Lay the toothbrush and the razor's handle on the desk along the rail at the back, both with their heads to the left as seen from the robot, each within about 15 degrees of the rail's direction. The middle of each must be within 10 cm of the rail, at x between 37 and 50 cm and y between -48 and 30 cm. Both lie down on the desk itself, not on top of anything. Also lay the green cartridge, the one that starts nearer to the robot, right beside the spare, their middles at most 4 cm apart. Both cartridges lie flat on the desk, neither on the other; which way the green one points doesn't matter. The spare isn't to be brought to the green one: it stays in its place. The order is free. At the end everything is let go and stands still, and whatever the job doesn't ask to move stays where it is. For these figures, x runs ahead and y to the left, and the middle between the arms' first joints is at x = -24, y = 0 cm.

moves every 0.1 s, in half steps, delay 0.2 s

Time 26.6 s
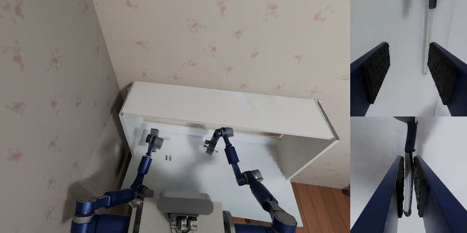C551 R572798416503598522541479589009e595732334 L469791425506589546512453588039e453746322

R517530541508476492493
R512528527506484494493
R507526516504492498493
R502520506
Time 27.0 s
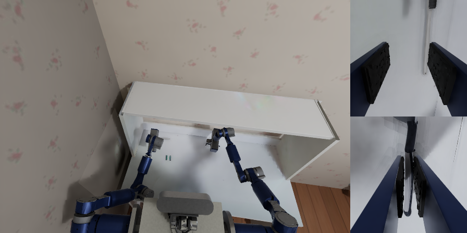C551 R578805426505595529518470594009e596728336 L469791425506589546512453588039e453746322

R500512502
R500506500
hold
hold
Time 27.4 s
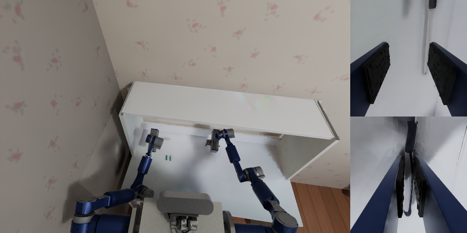C551 R578808428505595531516469594009e596728336 L469791425506589546512453588039e453746322

hold
hold
R500498500500498500517
R500496500500498500517
R500496502500500500507
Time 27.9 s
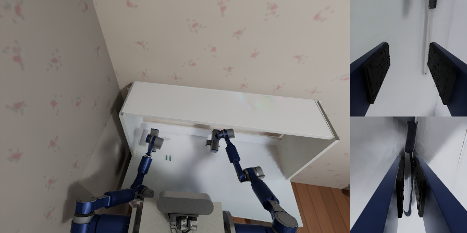C551 R578808428505595531515469594013e596728336 L469791425506589546512453588039e453746322

hold
R498494500
R500486500
R506478492500500500516
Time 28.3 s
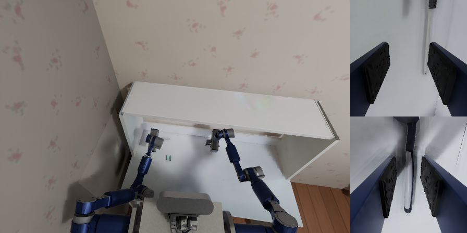C551 R578808428505595530515469594025e596728336 L469791425506589546512453588039e453746322

R511470485500500500516
R522462473
R532458460
R541458447
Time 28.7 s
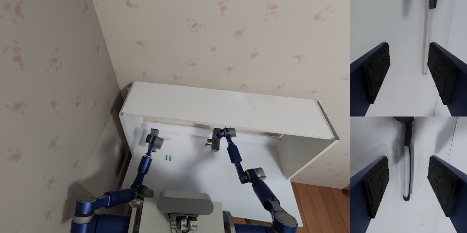C551 R579801426504595531515469594040e600731334 L469791425506589546512453588039e453746322

R546454439
R545466443
R541476449
R526492466
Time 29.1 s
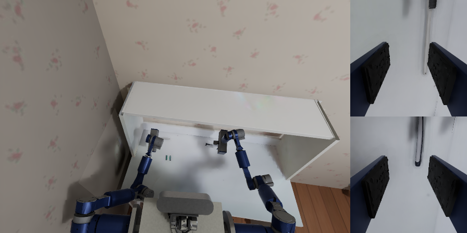C551 R588792415504595531515469594040e611738329 L469791425506589546512453588039e453746322

R515504481
R507504490
hold
hold
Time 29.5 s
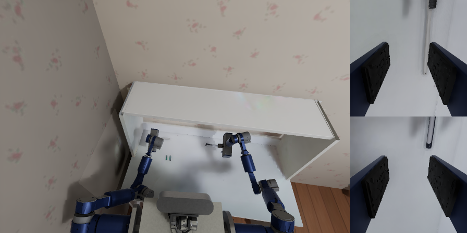C551 R593790409505595531515469594040e617742325 L469791425506589546512453588039e453746322

hold
hold
hold
hold
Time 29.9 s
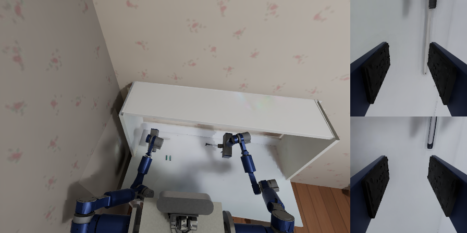C551 R593790408504595531515469594040e617742324 L469791425506589546512453588039e453746322

hold
hold
hold
hold
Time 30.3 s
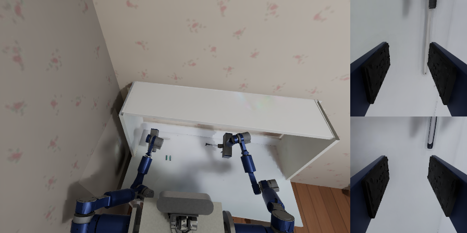C551 R593790408505595531515469594040e617742324 L469791425506589546512453588039e453746322

hold
hold
hold
hold
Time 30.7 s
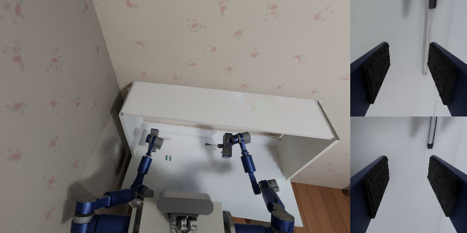C551 R593790408504595531515469594040e617742324 L469791425506589546512453588039e453746322

done
